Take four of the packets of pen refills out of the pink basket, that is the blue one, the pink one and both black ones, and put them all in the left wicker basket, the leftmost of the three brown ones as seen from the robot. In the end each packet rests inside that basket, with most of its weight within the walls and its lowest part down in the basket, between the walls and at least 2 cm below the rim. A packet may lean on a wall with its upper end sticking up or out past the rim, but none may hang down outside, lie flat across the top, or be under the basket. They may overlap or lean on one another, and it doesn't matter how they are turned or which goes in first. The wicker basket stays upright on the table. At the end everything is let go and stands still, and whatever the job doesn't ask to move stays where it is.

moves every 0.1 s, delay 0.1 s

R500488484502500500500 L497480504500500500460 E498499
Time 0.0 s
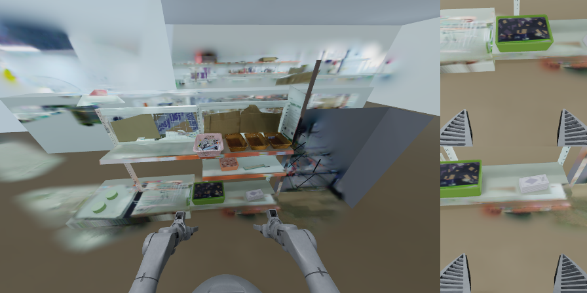C532 R564711356502584554600498500119e554609230 L446711352499585553600500502119e439610231 E500530

R500475468503499500500 L494460508500500500460
R500471456503499500500 L492450510500500500460
R500472454503499501500 L492450510500500500460
R500472454503500501500 L493449511500500500468
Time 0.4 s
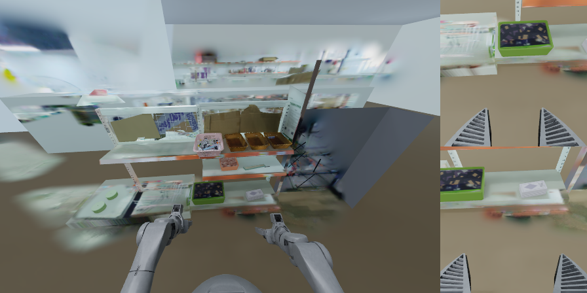C532 R564701345501582558600498500119e555607218 L443696354498585553600501502055e437610232 E500530

R500471455503500500500 L494449511500500499491
R499471456503499501500 L494450512505501499500
R500483471 L495468505500500500500
R500496487 L500490500496500500500e440481518
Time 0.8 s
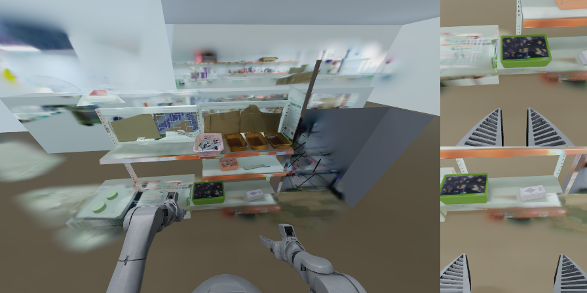C532 R565689328500579561600499501119e555598197 L441676359499582557600500501033e432609236 E500530

R499487483502500500500 L494480502494500501500e432475531
R499474469504500500500 L486459507495500502500e428469539
R500470458503499500500 L481440510496500502500e430463543
R500483471 L481447507497500502500e444469535
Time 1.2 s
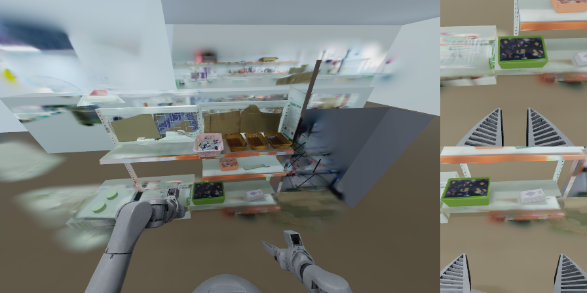C532 R565681319500576565600498502119e556591188 L443672360501584554600498501033e420604240 E500530

R499495487 L481458505498500502500e458475526
R499499498 L483470503e472482518
R499499501 L487484503e486490509
R499498501 L495495502
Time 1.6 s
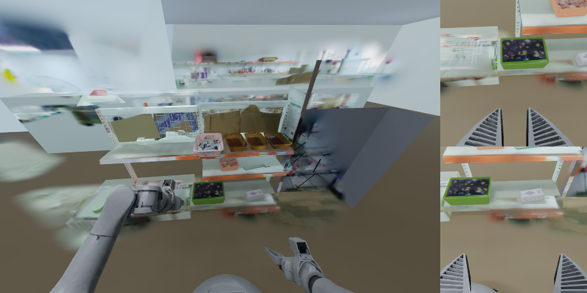C532 R565680315500577564600498502119e556586183 L439662361500585553600500501033e410599246 E500530

R499498501
hold
hold
hold
L502499503e501500503
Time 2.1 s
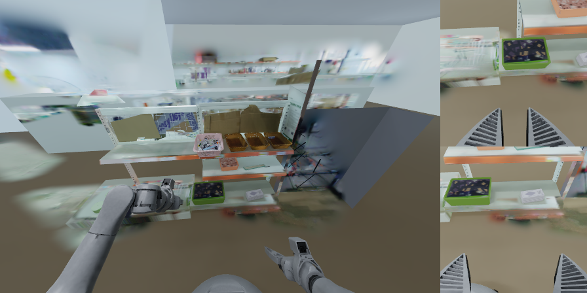C532 R565680316500576564600499502119e556586183 L438661361499585553600500501033e409598247 E500530

L508495508501502500500e500499507
L518490515502506499500e498496513
L525485521504509499500e495493519
L529480526505511500500e493490523
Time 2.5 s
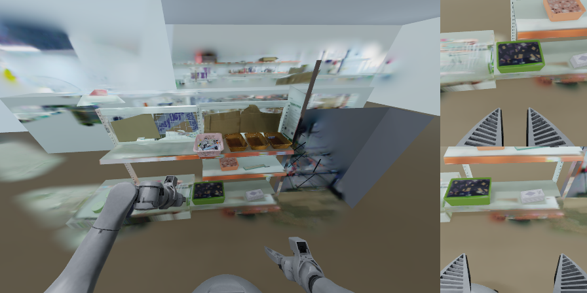C532 R565680316500576564600499502119e556586183 L445658366505583555600499494033e408597252 E500530

L533476529506513501500e492487529
L536472532507515501500e491483533
L537470531506516501500e490479535
L535470529506517502500e489474538
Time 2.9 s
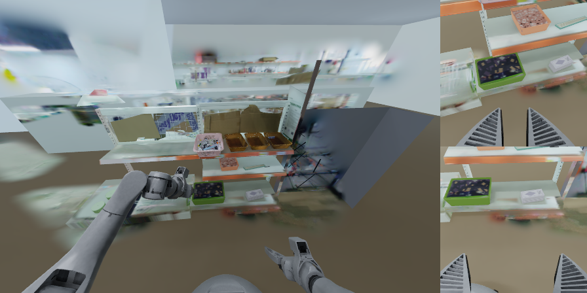C532 R565680316500576564600499502119e556586183 L460650375516580558597499475033e405592261 E500530

L531470526506518504500e488470538
L526472522505518505500e488466537
L519475519504518507500e489462535
L509478516503517508500e488458533
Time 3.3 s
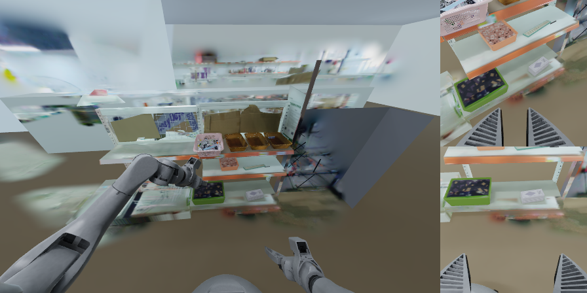C532 R565680316500576564600499502119e556586183 L476640383529578555585506447033e400578277 E500530

L499480513501516508500e488455529
L488482511500514509500e488453524
L478484508498512510500e488452520
L468484506497510510500e488452515
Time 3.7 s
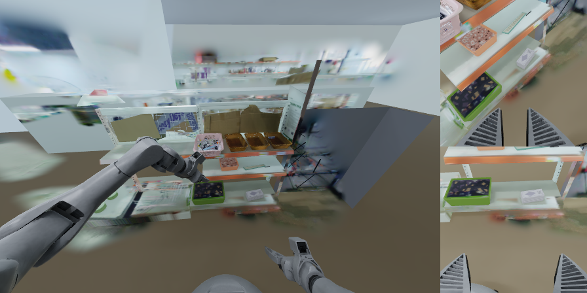C532 R565680316500576564600499502119e556586183 L476637383532582547571512431033e396563286 E500530

L458483504497507510500e488452509
L451484501496505510500e488454503
L446482499495503509500e489456500
L445480497494501507500e489458496
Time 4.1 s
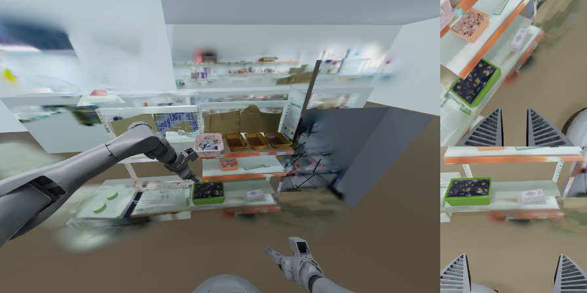C532 R565680316500576564600499502119e556586183 L459634380525591534561513422033e391544289 E500530

L444479494494499506500e490461493
L446478492494498505500e491465490
L449478489494497504500e492470489
L454478488494496503500e492474488
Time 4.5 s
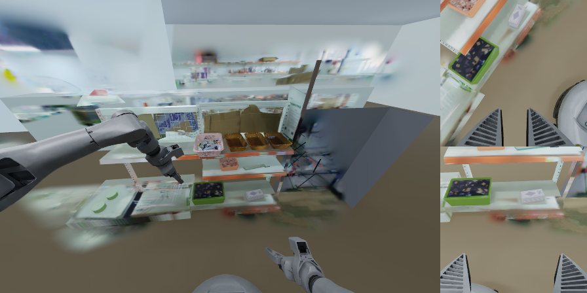C532 R565680316500576564600499502119e556586183 L440628373519596523561507421033e388531285 E500530

L459480487495496502500e493478488
L464482487495496502500e494481488
L470484488496496501500e495485489
L477486491497497500500e496489490
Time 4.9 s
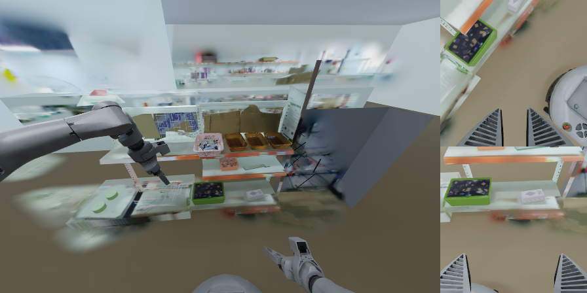C532 R565680316500576564600499502119e556586183 L427622366517597515564501424033e385523281 E500530

L482491493498497500500e497492492
L489494497e498495496
L496497499e499498498
hold
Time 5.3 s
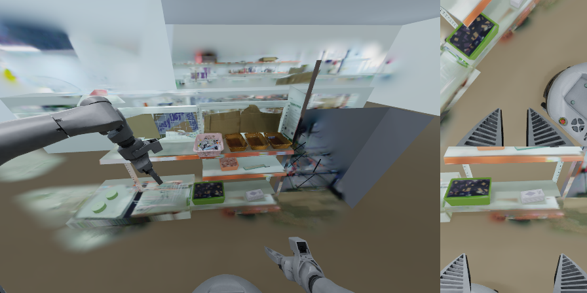C532 R565680316500576564600499502119e556586183 L422620364516598515567500425033e384521279 E500530

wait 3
B504498501
B509495501
B513493501
B517491502
B518489502
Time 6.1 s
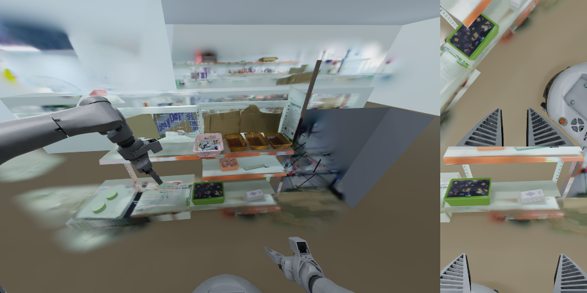C532 R565680317499576564600499502119e557586184 L422620365516598514567500425033e385521279 E500530

B519488503
B519488503
B520488503
B520488502
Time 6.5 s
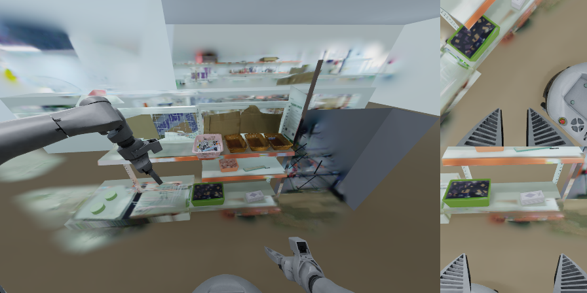C532 R563684317500576564600499502119e554591184 L421625365516598514566500425033e383525280 E500530

B520488502
B520488503
B519488503
B519488503
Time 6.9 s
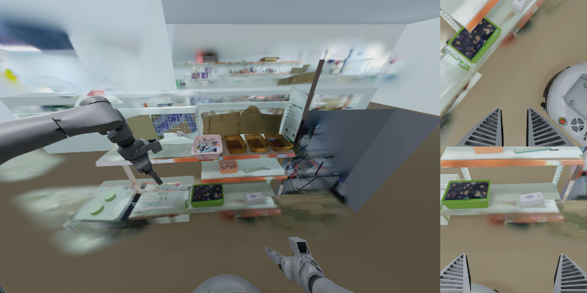C531 R567680314499576564600499503119e559586181 L424620361516598514567500426033e387521276 E500530

B519488502
B519488502
B520488502
B520488503
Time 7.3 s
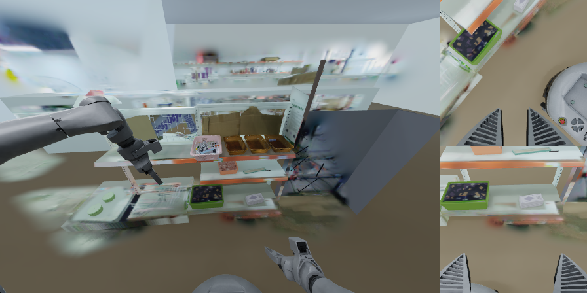C532 R567679316500576564600499502119e558585182 L424619365516598514566500425033e386520279 E500530

B520488503
B520488503
B519488503
B519488503
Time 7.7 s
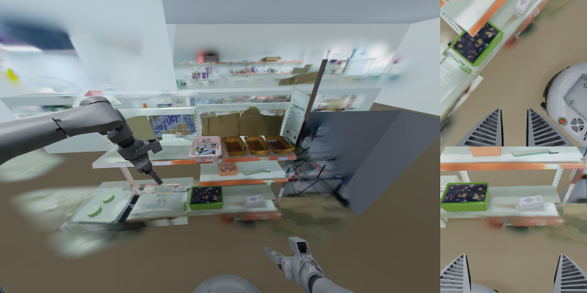C532 R564679313500576564600499502119e555585180 L422619362516598514566500425033e384520277 E500530

B519488503
B519488502
B519488502
B520488502
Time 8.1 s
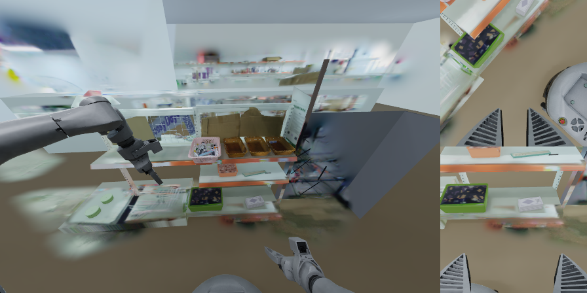C532 R568679313499576564600499502119e560586180 L425620361516598514567500425033e388520275 E500530

B520488503
B520488503
B520488503
B519488503
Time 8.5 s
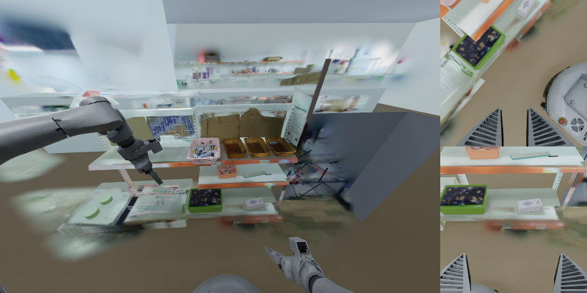C532 R564680316500576564600499501119e554587183 L422621366516598514566500424033e384521281 E500530

B519488502
B519488502
B519488502
B519488503
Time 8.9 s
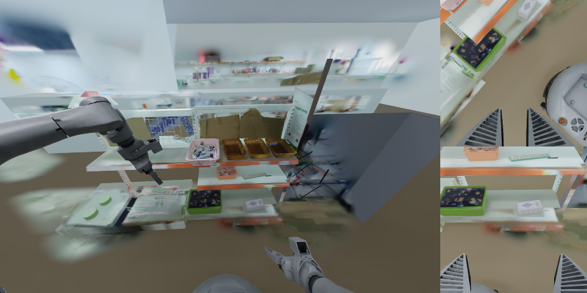C530 R567674324499576564600499503119e560581191 L424615371516598514567500426033e387515285 E500530

B519488503
B520488503
B520488503
B520488502
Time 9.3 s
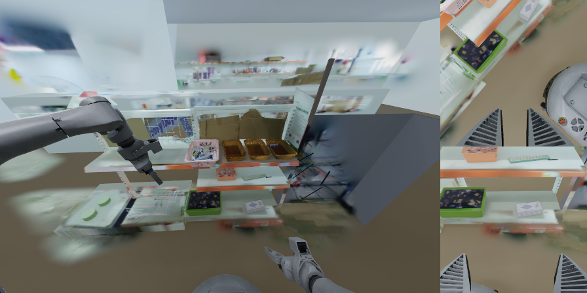C531 R566679317499576564600499502119e558585184 L424619365516598514567500425033e386520280 E500530

B520488502
B519488503
B519488503
B519488503
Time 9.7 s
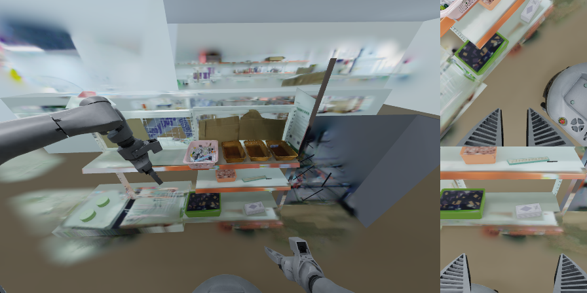C532 R566679318501576564600499500119e554585185 L425619370516598514565500424033e385520285 E500530

B519488502
B519488502
B519488503
B519488503
